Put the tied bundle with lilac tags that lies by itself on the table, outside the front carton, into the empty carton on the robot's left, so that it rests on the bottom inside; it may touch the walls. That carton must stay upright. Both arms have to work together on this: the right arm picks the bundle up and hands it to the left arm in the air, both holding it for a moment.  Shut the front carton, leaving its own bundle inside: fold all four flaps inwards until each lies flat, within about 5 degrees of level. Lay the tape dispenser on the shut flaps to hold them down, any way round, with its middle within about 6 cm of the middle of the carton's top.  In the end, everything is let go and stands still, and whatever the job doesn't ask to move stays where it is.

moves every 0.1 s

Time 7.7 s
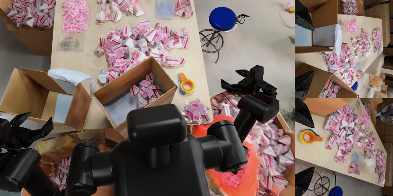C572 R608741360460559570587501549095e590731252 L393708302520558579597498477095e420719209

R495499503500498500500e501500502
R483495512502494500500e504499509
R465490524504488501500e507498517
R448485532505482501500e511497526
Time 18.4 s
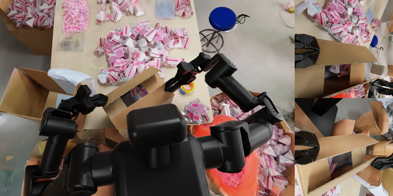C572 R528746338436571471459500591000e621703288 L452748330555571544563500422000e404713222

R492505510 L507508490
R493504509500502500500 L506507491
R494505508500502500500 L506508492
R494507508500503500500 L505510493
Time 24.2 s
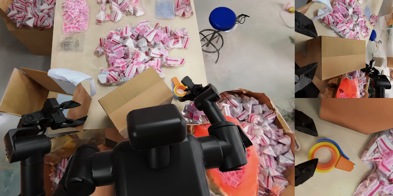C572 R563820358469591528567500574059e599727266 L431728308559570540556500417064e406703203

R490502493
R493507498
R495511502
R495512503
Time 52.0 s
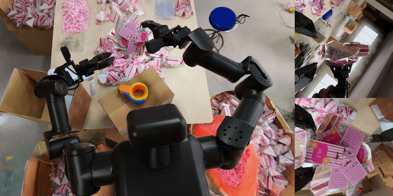C572 R498709399438562548472426561074e607684318 L466712374589500545536439429064e415720266

L510499504
L511499505
L511499504
L510499504
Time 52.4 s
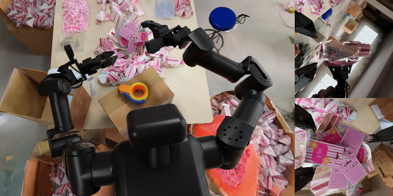C572 R498709399438562548472426561074e607684318 L470712376589500545536439429064e417721268

L509499504
L508499503
L507500503
L507500503
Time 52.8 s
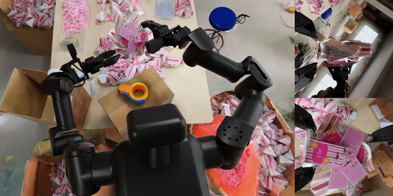C572 R498709399438562548472426561074e607684318 L473712377589500545536439429064e419721269

L506500503
L505500502
L505501502
L505500502
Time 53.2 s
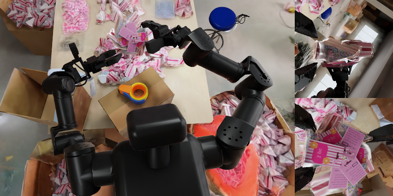C572 R498709399438562548472426561074e607684318 L475712378589500545536439429064e420722270

L504500502
L504500502
L504501502
L503500502
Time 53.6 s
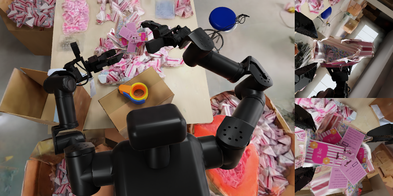C572 R498709399438562548472426561074e607684318 L476711378589500545536439429064e421722271

L502501502
L502501501
L503500501
L503500501
